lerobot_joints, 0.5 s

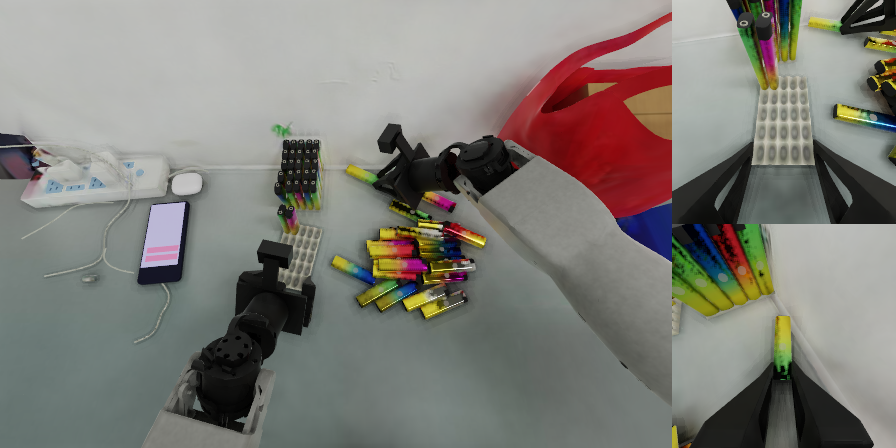R joints -21 -24 38 77 -6 -29 37, 626 -38 14, 36 62 -70, 87 -50 0, 21. L joints -25 8 -11 -113 2 41 -1, 431 135 13, 70 -15 -70, -22 -97 -1, 69. Camera 287 50 532, 43 0 -90, -1 -100 -1
{"right_j1.pos": -21.1, "right_j2.pos": -23.9, "right_j3.pos": 38.4, "right_j4.pos": 77.2, "right_j5.pos": -5.8, "right_j6.pos": -28.5, "right_j7.pos": 37.4, "right_grip.pos": 24, "left_j1.pos": -24.8, "left_j2.pos": 7.8, "left_j3.pos": -10.9, "left_j4.pos": -112.7, "left_j5.pos": 2.4, "left_j6.pos": 41.3, "left_j7.pos": -1.2, "left_grip.pos": 77}

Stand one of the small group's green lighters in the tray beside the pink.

{"right_j1.pos": -19.8, "right_j2.pos": -27.8, "right_j3.pos": 38.3, "right_j4.pos": 86.0, "right_j5.pos": -5.9, "right_j6.pos": -32.6, "right_j7.pos": 39.9, "right_grip.pos": 12, "left_j1.pos": -24.9, "left_j2.pos": 7.7, "left_j3.pos": -10.9, "left_j4.pos": -112.7, "left_j5.pos": 2.5, "left_j6.pos": 41.8, "left_j7.pos": -1.1, "left_grip.pos": 72}
